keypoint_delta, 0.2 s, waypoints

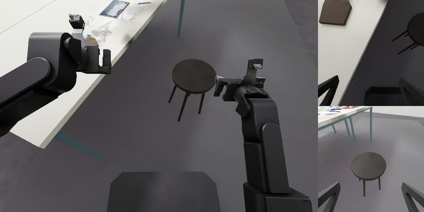R 256 386 335, 0 37 93, 100 0 0, 99. L -209 328 339, -1 82 57, 100 1 0, 99. Base. Camera 431, 0 86 50, 100 0 0

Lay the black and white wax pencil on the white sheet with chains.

L500500500500500500500500500 B510503494
